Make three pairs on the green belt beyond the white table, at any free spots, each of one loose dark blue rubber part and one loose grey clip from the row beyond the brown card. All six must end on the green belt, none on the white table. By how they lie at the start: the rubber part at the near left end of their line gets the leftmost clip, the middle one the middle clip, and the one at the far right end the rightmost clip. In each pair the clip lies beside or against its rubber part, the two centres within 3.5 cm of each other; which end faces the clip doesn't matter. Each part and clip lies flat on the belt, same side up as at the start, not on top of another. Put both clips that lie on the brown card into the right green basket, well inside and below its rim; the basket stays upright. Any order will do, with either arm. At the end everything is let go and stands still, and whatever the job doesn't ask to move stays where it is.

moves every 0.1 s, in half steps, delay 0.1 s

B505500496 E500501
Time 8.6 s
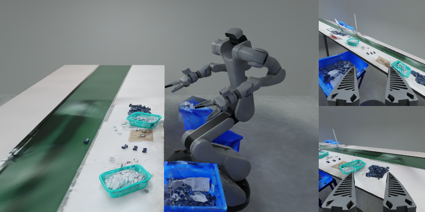C520 R515658780413533464462501592119e673618818 L557662661413539470458471586118e707617730 E500536

B510501492
B515501488
B519502487
B520502486
B521503486
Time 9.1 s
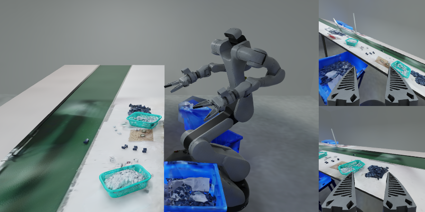C520 R513658780412533465463501593120e672618815 L554662660412539472459471586118e704617727 E500536

B521503486
B521504486
B521504486
B521504486
B521504486
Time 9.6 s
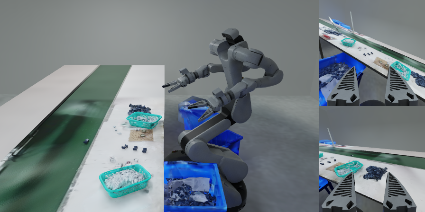C520 R509658781411533468467501594120e669618810 L545662659411539475462471588118e698617721 E500536

B521504486
B521504486
B521504486
B521504486
B521504486
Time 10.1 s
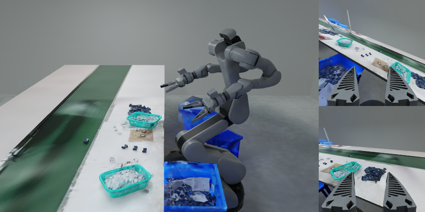C520 R506658781410533471470501595120e667618805 L538662658411539478465471589118e692617715 E500536

B521504486
B521504486
B521504486
B521504486
B521505486
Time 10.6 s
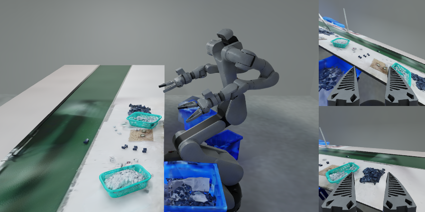C520 R502658781409533475473501596119e663618800 L529662658410539481468471590118e686617709 E500536

B521504486
B521504486
B521504486
B521504486
B521504486
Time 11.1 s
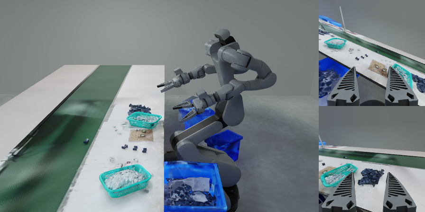C520 R497658782408533478477501597119e660618794 L520662657409539484472471591118e679617702 E500536

B521504486
B521503486
B521503487
B522503487
B522503486
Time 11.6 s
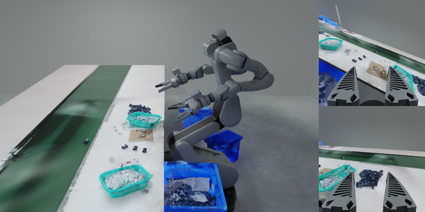C520 R494658782408533481481501598119e656618788 L512662657409539488475471592118e672617696 E500536

B522502486
B522502486
B521501486
B521501486
B521501486
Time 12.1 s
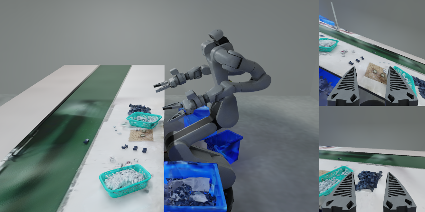C520 R490658782407533484484501599119e653618783 L504662656408539491478471593118e665617690 E500536

B522500486
B522500486
B522500486
B522500486
B522501486
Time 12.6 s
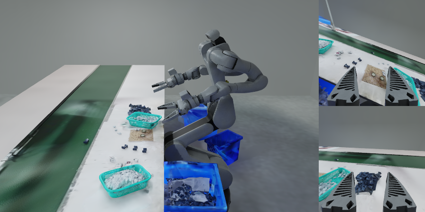C520 R486658783407533488488501599119e648618778 L495662657408539494482471594118e657617685 E500536

B522501486
B522501486
B522501486
B522501486
B522500486
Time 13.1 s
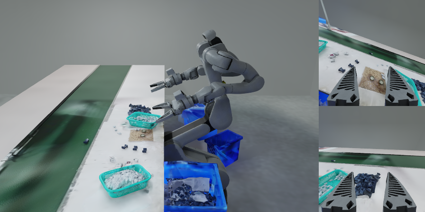C520 R482658784406533491491501600119e644618773 L486662658408539498485471594118e650617680 E500536

B522500486
B522500486
B521501486
B521501486
B521501486
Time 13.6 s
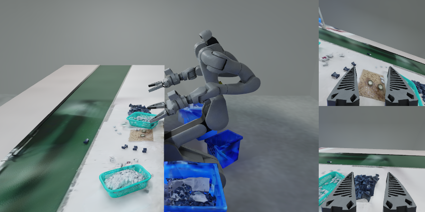C520 R478658786406533495495501600119e640618769 L478662659408539501489471595118e642617675 E500536

B522501486
B522500486
B517500490
B512500494
B507499498
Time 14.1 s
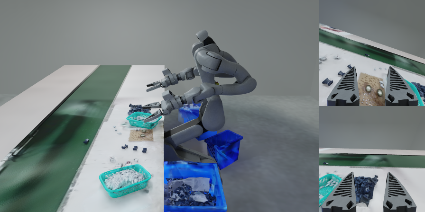C520 R474658787406533498498501600119e636618765 L470662660408539504492471595118e635617671 E500536

hold
hold
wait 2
L500514514496508498495
L503530530490516494495
L503544544484530490473e490518402
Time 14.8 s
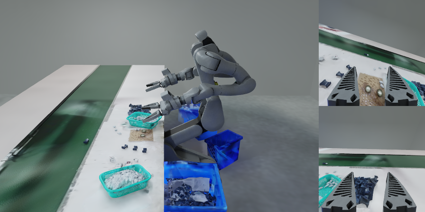C520 R474658787406533498498501600119e635618764 L469664662409540506495473596115e633618667 E500536

L503550552480540488476e475526377
L501548554476546487466
L501544552476546487478
L497544550476546487469
L495548546474546487480
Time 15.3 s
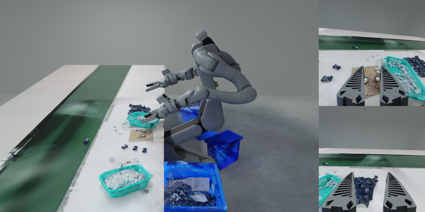C520 R474658787406533498498501600119e635618764 L471677674420553528526489596057e624625642 E500536

L487548540476540491491
L481550536478536490500
L481542526488524494500
L478530514494510500500
L488516508
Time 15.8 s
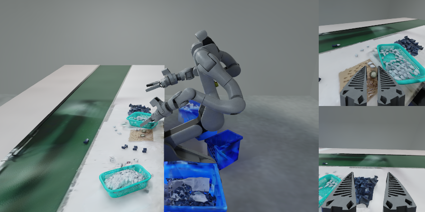C520 R474658787406533498498501600119e635618764 L469690684435565540552500585041e604632622 E500536

L492500500
L496496498
hold
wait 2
L490504504498506500500
L482508510500512500500
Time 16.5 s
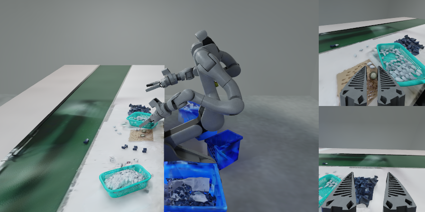C520 R474658787406533498498501600119e635618764 L468691684435565540553501585041e603632621 E500536

L476514515500516500500
L474514517500516500500
L478514517500514500500
L480514512500512500500
L486516510500508500500
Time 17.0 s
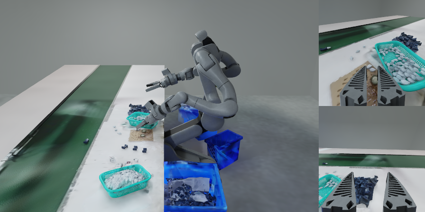C520 R474658787406533498498501600119e635618764 L463695687441566547563501578041e592633616 E500536

L490516508500506502500
L496514504
L500514502
L502510502502500500495
L502506502502500498495
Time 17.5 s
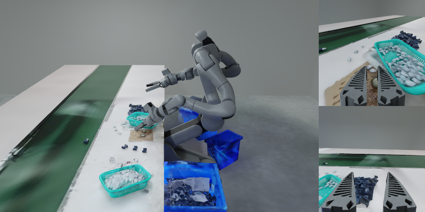C520 R474658787406533498498501600119e635618764 L461698688442565549566502575040e589634614 E500536

L502502502500500498494
L502500502500500500494
L502500504500500500494
L502500502500500500494
L500500502500500500494
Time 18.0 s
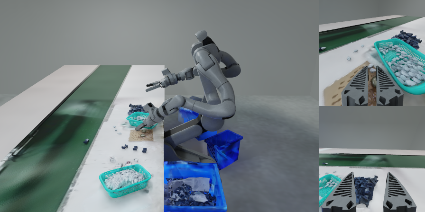C520 R474658787406533498498501600119e635618764 L462699688442565549566501575028e589634614 E500536

L500500500500500500494
L500500500500500500494
L500500500500500500494
L500500500500500500495
L500480500500500500495
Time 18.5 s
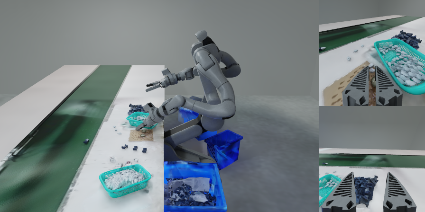C520 R474658787406533498498501600119e635618764 L462699688442565549566501575023e589634614 E500536

L500458500500500500507
L500428518500510498500
L501408534498520498500
L495430564496532500500
L496462592494538498500
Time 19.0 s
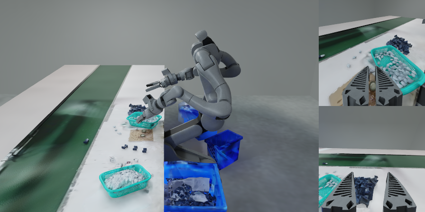C520 R474658787406533498498501600119e634618764 L463685694448567554573500569023e581633611 E500536

L492484590492536498500
L486486580492534500500
L484502572494530500500
L480514566494528502500
L479530546496520502500e426480500
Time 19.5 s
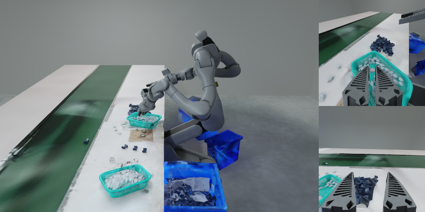C520 R474658787406533498498501600119e634618764 L465684716468571563589500545023e553631607 E500536

L477540527498514502500
L482538512498506502500
L486526504
L494514502500500502514
L496504502502500500514
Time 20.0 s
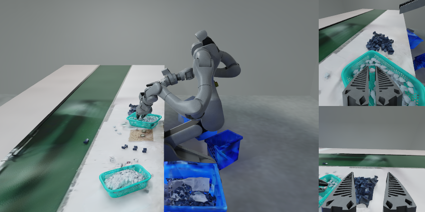C520 R474658787406533498498501600119e634618764 L463694724475572565594501535025e542629608 E500536

L498502500500500500509
hold
hold
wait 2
L504482486
L511466472
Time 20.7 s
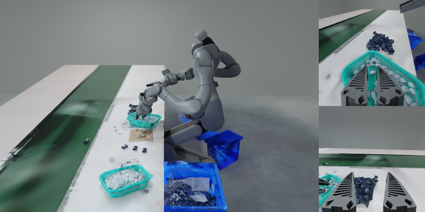C520 R474658787406533498498501600119e634618764 L462693723475572565594502535034e543628608 E500536

L523454449500504498500
L528446433500506498500
L514456412500508498500
L504474398500510496500
L487506388498508496500
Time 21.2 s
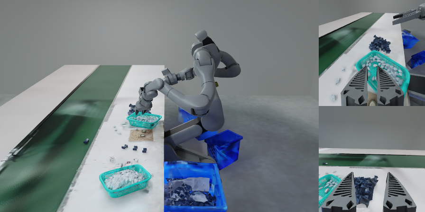C520 R474658787406533498498501600119e634618764 L463679706476571566595502531034e551618600 E500536

L483528390498506498500
L486548410500504498500
L496562432500504498500
L499552454
L501538470e498486496
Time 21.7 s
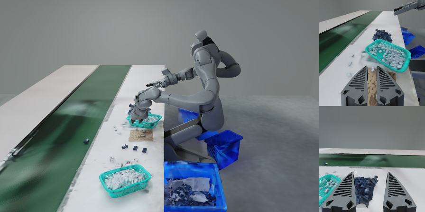C520 R474658787406533498498501600119e634618764 L460686685480571567596502527034e556611596 E500536

L502520486e496484496
L502506494
hold
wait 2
L500506514500504498500
L499510526500508500500
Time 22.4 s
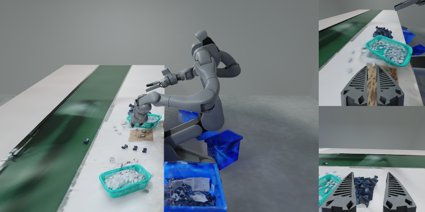C520 R474658787406533498498501600119e634618764 L460691682481572567597501526034e555609596 E500536

L487506526500510502500
L487508528500510502500
L485506526500508504500
L487508524500508502500e470500505
L490512516e474496503
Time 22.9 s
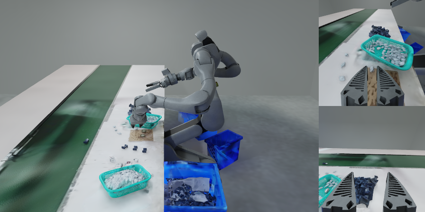C520 R474658787406533498498501600119e634618764 L461696690488572568598500518034e548612598 E500536

L484508504
L492510502
L494512500
L494506500500500502495
L496502500500500502495
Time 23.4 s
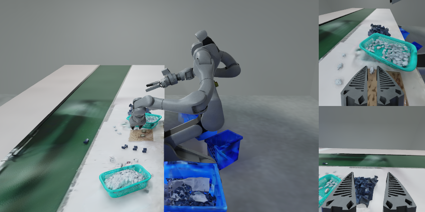C520 R474658787406533498498501600119e634618764 L460699691488572569599500517034e545612599 E500536

L498500498500500502494e494488498
L498500498500500500494e494488498
L498500496500502500494
L496498498500500500494
L498500500500500500494
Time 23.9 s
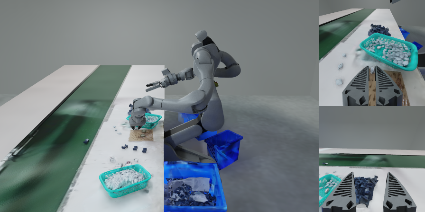C520 R474658787406533498498501600119e634618764 L459699691488572569599501516022e544611598 E500536

L500500500500500500494
L500500500500500500494
L500500500500500500494
L502500500500500500495
L500500500500500500495
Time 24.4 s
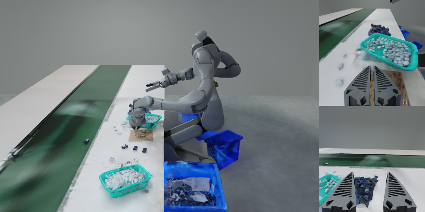C520 R474658787406533498498501600119e634618764 L459699691488572569599501516012e544611598 E500536

L500500502500500500495
L502500502500500500495
L500480502500500500507
L500462500
L502436508500504500500
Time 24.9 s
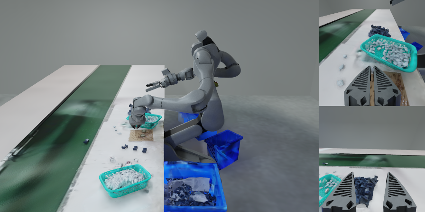C520 R474658787406533498498501600119e634618764 L458696692488571569599501516011e544610598 E500536

L506418520500510500500
L503434556500516500500
L500458586498518500500
L492484600500518504500
L488506600502518506500
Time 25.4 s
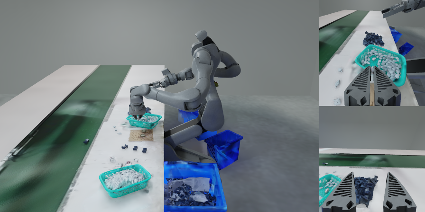C520 R473658787406533498498501600119e634618764 L462685704497572569600499505011e537609600 E500536

L492528572502512504500e447524531
L489536542502506502500e464510521
L488532516
L490524508
L494514502500500502519
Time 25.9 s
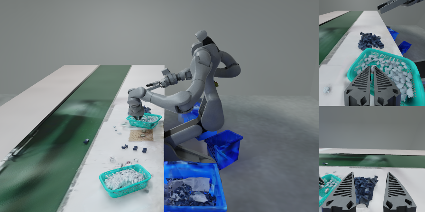C520 R473658787406533498498501600119e634618764 L462693717502571570600500497011e527615606 E500536

L496506500500500502519
L498502500498500500512e494490498
Le494490498
L492496496
L496500498
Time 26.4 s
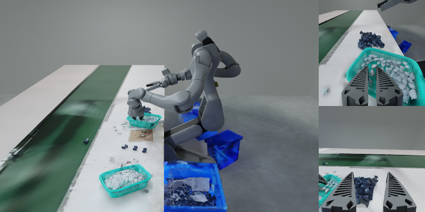C520 R473658787406533498498501600119e634618764 L462694718502572570600500496028e526615606 E500536

hold
hold
L500482492502494500500
L498460486502486502500
L489448474504474502500
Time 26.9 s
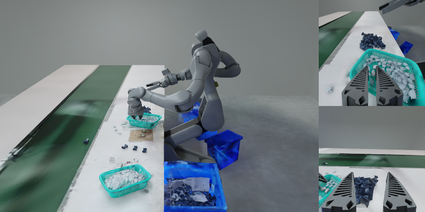C520 R473658787406533498498501600119e634618764 L460690717499571571600502500028e528613605 E500536

L479444466506464500500
L465468461504458500500
L453488461506454500500
L445504465508454500505
L443516469508454498505
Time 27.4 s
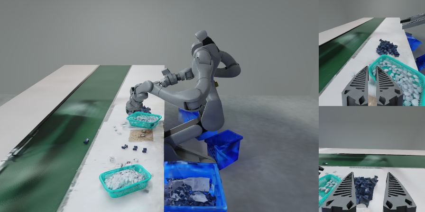C520 R474658787406533498498501600119e634618764 L446678708470566569593505536029e540610599 E500536

L439526473510452500500
L437532473510452500500
L454548479510462500500
L462556483508470500500
L472548487504480500500e517548528
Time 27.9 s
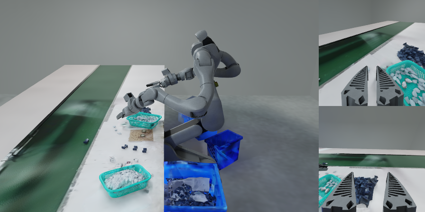C520 R474658787406533498498501600119e634618764 L429685700444561556572502569031e547623603 E500536

L480532492504490500500e508532520
L492516498
L498506502
hold
hold
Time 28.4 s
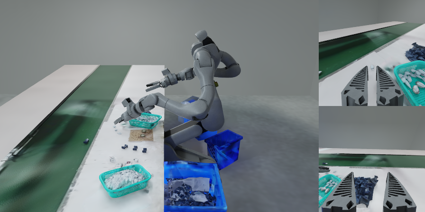C520 R474658787406533498498501600119e634618764 L426691698440560553567501574031e549630607 E500536

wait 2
L486508512500496500500
L475516523500494500500
L469516523500494500500
L468516519500494502500
L478518513
L486518508500496500500
